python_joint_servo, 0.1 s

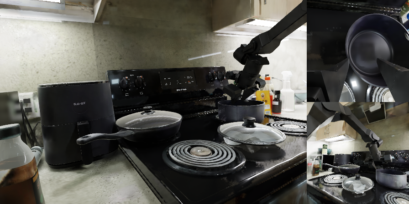R joints -29 119 98 -37 -1 -19, 462 -248 104, 48 -24 -85, -20 -97 16, 57. Camera 81 463 219, 82 -56 -13, -57 -82 -7
arm.servo_j([-0.498, 2.075, 1.708, -0.644, -0.018, -0.331])
arm.gripper.move(0.057)

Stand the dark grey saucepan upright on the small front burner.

arm.servo_j([-0.483, 2.111, 1.778, -0.675, -0.018, -0.270])
arm.gripper.move(0.063)
